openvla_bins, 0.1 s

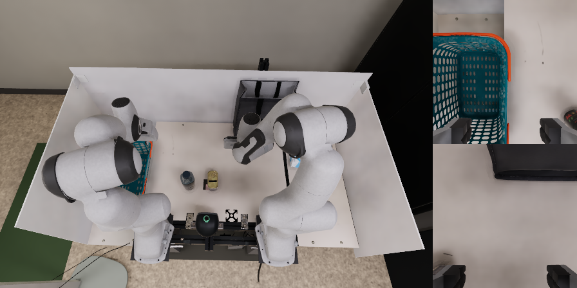R 135 29 1261, -4 48 88, 100 1 3, 72. L -375 -9 1187, -1 55 84, 100 2 0, 60. Camera 1287, 1 -47 -88

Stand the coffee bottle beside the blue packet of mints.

108 134 121 128 128 128 237 128 128 128 128 128 128 196
